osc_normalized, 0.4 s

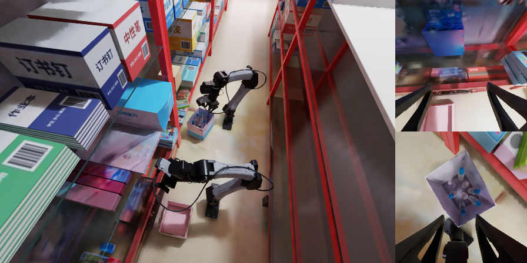R 154 -202 215, 24 18 -95, 67 -74 3, 57. L 271 356 318, 86 -3 -52, -4 -100 -1, 98. Camera 20 654 1130, 14 -58 -80, -97 -23 0

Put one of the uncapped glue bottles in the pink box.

[0.111, 0.185, -0.112, -0.208, 0.132, 0.367, 0.18, 0.000, 0.000, 0.000, 0.000, 0.000, 0.000, -1.00]
